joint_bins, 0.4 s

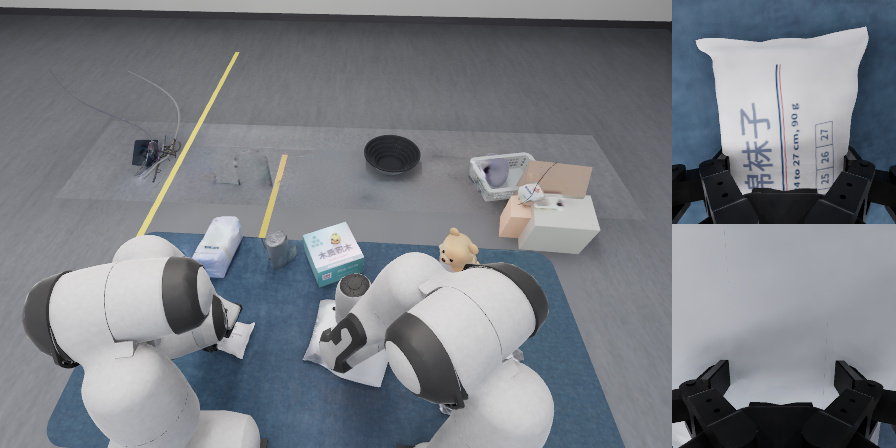R joints 33 10 -1 -158 1 168 94, 327 -42 24, 0 0 -100, -95 30 0, 85. L joints 3 8 11 -165 -11 173 82, 328 349 10, 0 0 -100, -98 21 0, 72. Camera -81 -17 1072, 63 3 -78, 5 -100 0

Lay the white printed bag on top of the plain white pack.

150 136 133 142 124 122 159 255 121 119 138 125 141 123 119 97
